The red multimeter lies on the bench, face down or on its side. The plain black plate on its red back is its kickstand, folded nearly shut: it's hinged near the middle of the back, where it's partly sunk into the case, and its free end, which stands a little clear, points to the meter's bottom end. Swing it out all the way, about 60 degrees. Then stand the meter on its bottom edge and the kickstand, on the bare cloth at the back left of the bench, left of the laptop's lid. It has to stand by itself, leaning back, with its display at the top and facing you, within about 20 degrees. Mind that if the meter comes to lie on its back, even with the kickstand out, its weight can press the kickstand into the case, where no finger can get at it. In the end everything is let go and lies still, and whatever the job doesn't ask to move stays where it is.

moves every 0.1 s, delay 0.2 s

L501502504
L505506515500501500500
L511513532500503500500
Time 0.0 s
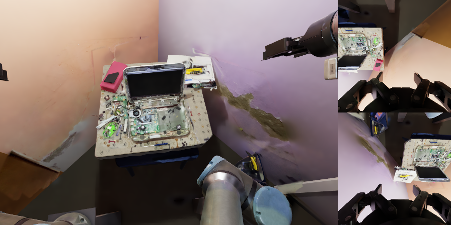C563 R581586341494587549401503483088 L400589314493589545401499487087

L518522549500505500500
L524532562500506500500
L529542570501506500500
L533552575501507500500
L536562575501508500500
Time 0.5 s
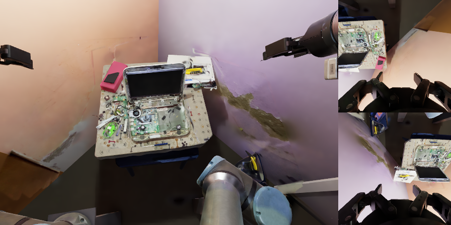C563 R581586341494587549401503483088 L408600336496589546400499493087

L538571573500509500500
L539577566500509500500
L539581559501509500500
L537583549501508499500
L534582540501508499500
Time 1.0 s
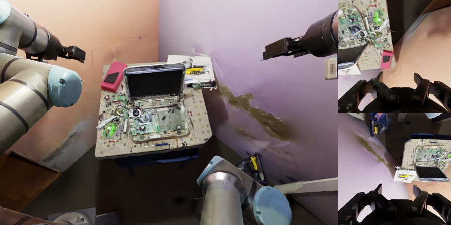C563 R581586341494587549401503483088 L425631368503588547400500506087

L531577530500507500500
L527569521500507500500
L522558514500505500500
L515544509501504500500
L509528505
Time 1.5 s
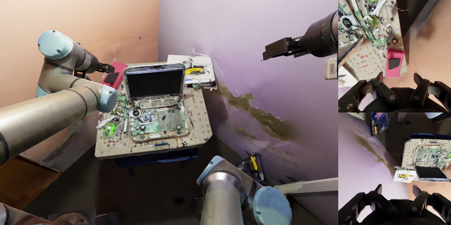C563 R581586341494587549401503483088 L438663381509588548401501517087

L504513501
L501504500
hold
hold
hold
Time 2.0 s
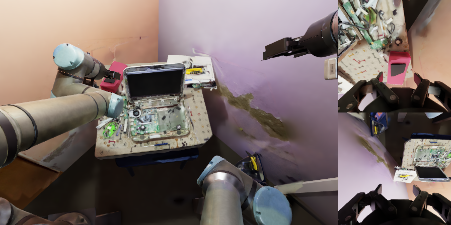C563 R581586341494587549401503483088 L440670383509587548402500519087

L499506499500500500478
L499512498500500500478
L498513497500500500480
L499512498500500500495
L499511499
L500512500
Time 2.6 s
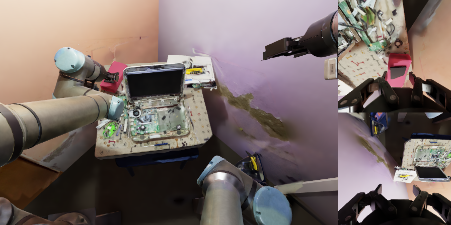C563 R581586341494587549401503483088 L440674382509587548402500519066

L500511500
L500508499
L500506499
L500503499
L500502500
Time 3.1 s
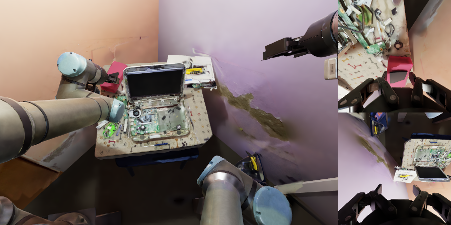C563 R581586341494587549401503483088 L440678382509587548402500519066

L500500500500500500460
L500500500500500500460
L500500500500500500460
L500500500500500500460
L500500500500500500460
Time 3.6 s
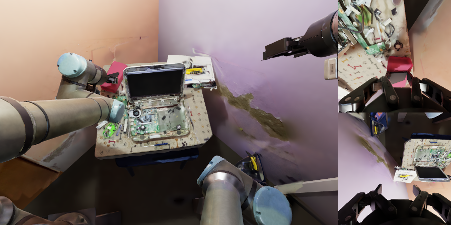C563 R581586341494587549401503483088 L440678382509587548402500519052

L500500500500500500460
L500498500496501501490
L500496500492501501490
L500492501486502503490
L499490503483502504490
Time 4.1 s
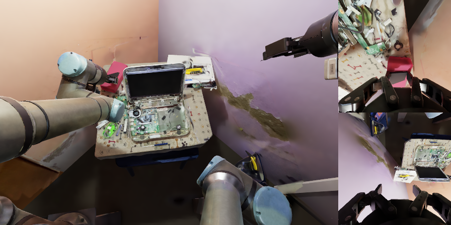C563 R581586341494587549401503483088 L440678382509589544402500519052

L499487504480502505490
L499487505480502504490
L500488505480502504490
L500489506480503504490
L500489507479503504490
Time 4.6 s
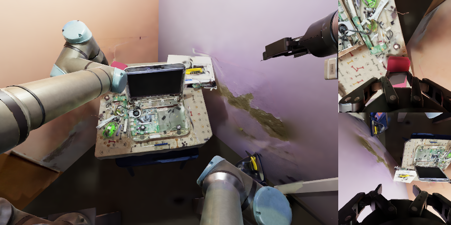C563 R581586341494587549401503483088 L439673383504599516403500522052

L500490508479502504490
L501491508479502505490
L501492508480502505490
L501493508481503504490
L501494508482502504490
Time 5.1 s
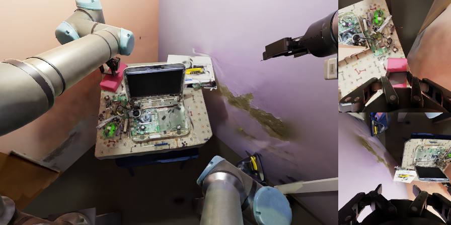C563 R581586341494587549401503483088 L440669386497598483403501526052

L500496506487502503490
L500497504492501502490
L500499502495501501490
L500498503496500501490
L500499502497500500490
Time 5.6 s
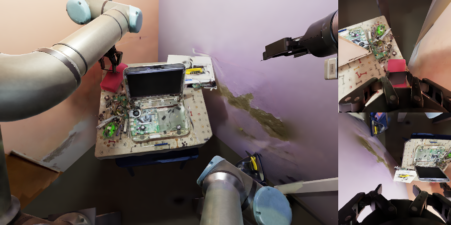C563 R581586341494587549401503483088 L440667389492593465404502528052

L500499502498500500490
L500499501497500500490
hold
hold
hold
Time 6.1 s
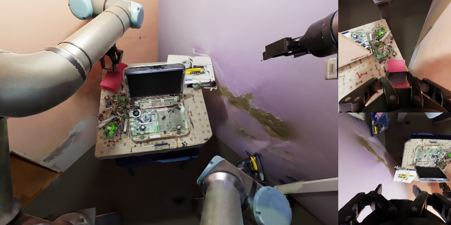C563 R581586341494587549401503483088 L440667389492591460404503528052

hold
L500500501500500500535
L500499501500500500535
L500499501500500500535
L500500500500500500528
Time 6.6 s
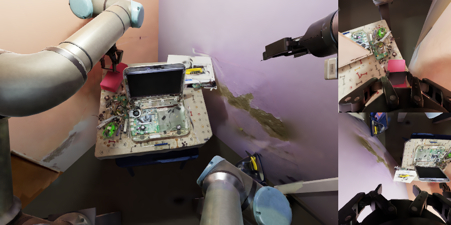C563 R581586341494587549401503483088 L440666390492591460404503528065

L500500500500500500516
hold
hold
hold
L503512505500501501500
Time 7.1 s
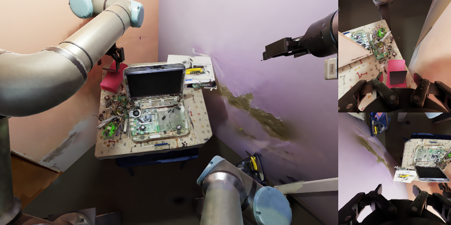C563 R581586341494587549401503483088 L440666390492591460404503528087

L508536514501501503500
L510546518501501503500
L507532511
L503510504
hold
hold
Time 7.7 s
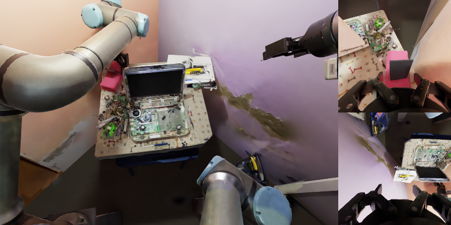C563 R581586341494587549401503483088 L442679394489591461404501529087

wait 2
L500504499
L499508499
L499512499
L499512499
L499512498
L499512498
L499511499
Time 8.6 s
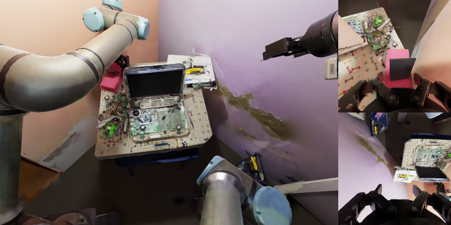C563 R581586341494587549401503483088 L442683394489592461404501529087

L499510499
L499507499
L499506499
L500503500
L500502500
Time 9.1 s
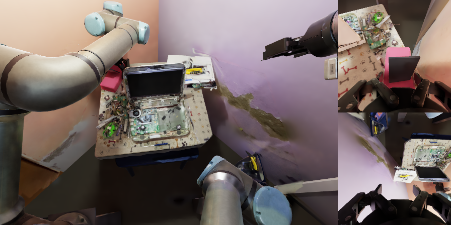C563 R581586341494587549401503483088 L442686393489592461404501529087

L500500500500500500460
L500500500500500500460
L500500500500500500460
L500500500500500500460
L500500500500500500460
